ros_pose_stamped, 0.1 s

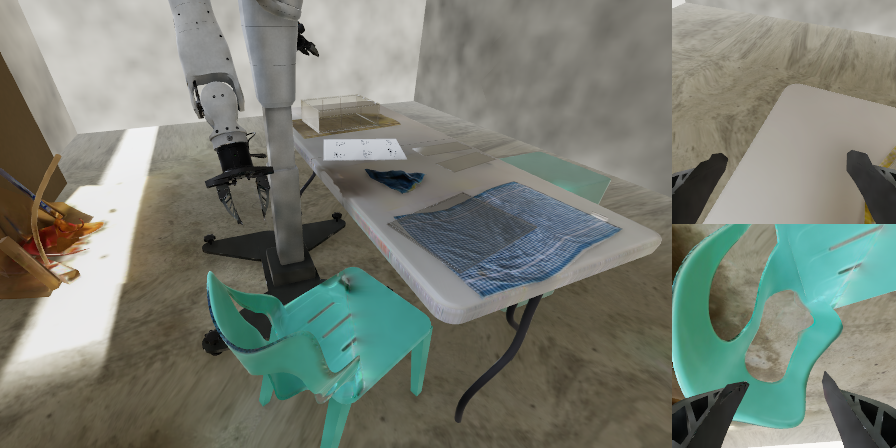R -200 -627 85, 9 -54 -84, 100 5 7, 55. L 284 578 296, 75 35 -56, 43 -90 1, 82. Camera -218 -1270 471, 27 79 -55, 95 -32 0
right_pose: {position: {x: -0.1996, y: -0.6266, z: 0.0847}, orientation: {x: 0.669, y: 0.686, z: -0.170, w: 0.229}}
right_gripper: {position: 0.0546}
left_pose: {position: {x: 0.2840, y: 0.5779, z: 0.2962}, orientation: {x: -0.861, y: -0.196, z: -0.459, w: 0.097}}
left_gripper: {position: 0.0822}

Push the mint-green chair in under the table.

right_pose: {position: {x: -0.2335, y: -0.6445, z: 0.0833}, orientation: {x: 0.680, y: 0.667, z: -0.187, w: 0.240}}
right_gripper: {position: 0.0555}
left_pose: {position: {x: 0.2840, y: 0.5779, z: 0.2965}, orientation: {x: -0.861, y: -0.196, z: -0.460, w: 0.097}}
